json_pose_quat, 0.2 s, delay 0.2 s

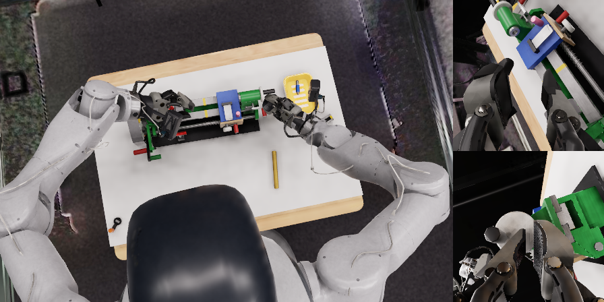R 467 -241 110, 76 58 -29, -35 -1 -94, 7. L 453 -7 213, -9 -84 -53, -63 46 -62, 24. Camera 155 -49 1361, 14 -3 -99, -20 -98 0
{"right": {"position": [0.467, -0.241, 0.110], "rotation": [0.559, -0.679, 0.427, -0.210], "gripper": 0.007}, "left": {"position": [0.453, -0.007, 0.213], "rotation": [0.200, 0.276, -0.830, 0.441], "gripper": 0.024}}

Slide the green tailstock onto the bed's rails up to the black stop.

{"right": {"position": [0.467, -0.231, 0.110], "rotation": [0.559, -0.680, 0.425, -0.209], "gripper": 0.006}, "left": {"position": [0.453, -0.007, 0.212], "gripper": 0.025}}
